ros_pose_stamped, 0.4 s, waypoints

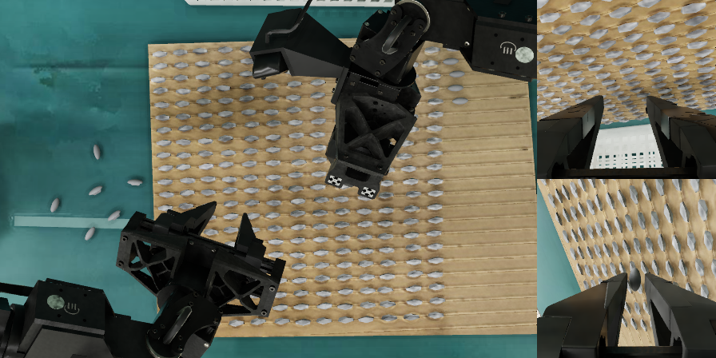R 36 -54 99, -54 18 -82, 78 -26 -57, 6. L -20 77 85, 47 -16 -87, 30 95 -1, 26. Camera -5 10 686, 5 3 -100, 1 -100 -3
right_pose: {position: {x: 0.0360, y: -0.0536, z: 0.0992}, orientation: {x: -0.776, y: -0.557, z: 0.171, w: 0.242}}
right_gripper: {position: 0.0064}
left_pose: {position: {x: -0.0198, y: 0.0772, z: 0.0846}, orientation: {x: 0.147, y: 0.955, z: -0.042, w: 0.253}}
left_gripper: {position: 0.0258}

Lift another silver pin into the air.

right_pose: {position: {x: 0.0935, y: -0.1427, z: 0.0654}, orientation: {x: -0.737, y: -0.659, z: 0.101, w: 0.107}}
right_gripper: {position: 0.0027}
left_pose: {position: {x: 0.0124, y: 0.1802, z: 0.0445}, orientation: {x: 0.040, y: 0.980, z: -0.011, w: 0.196}}
left_gripper: {position: 0.0247}
